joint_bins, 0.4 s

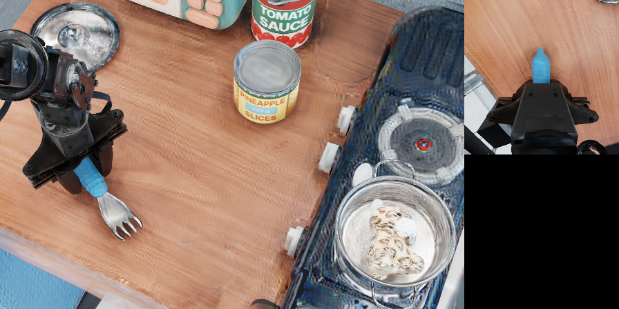R joints 23 19 39 4 30 -47, 241 101 25, 0 1 -100, 92 -40 0, 21. Camera 22 -177 666, 41 22 -88, 47 -88 0

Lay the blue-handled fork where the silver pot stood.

126 134 132 129 120 125 180
